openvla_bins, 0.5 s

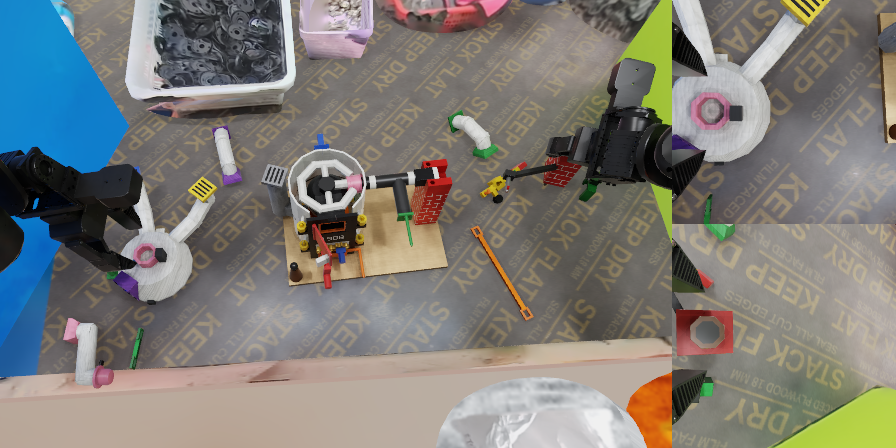R 424 -123 899, 13 -8 99, 97 24 -11, 63. L -334 35 825, 26 41 87, 3 90 -43, 61. Camera 873, 0 -42 -91

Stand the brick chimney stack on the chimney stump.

130 128 141 128 128 128 172 128 128 128 128 128 128 166
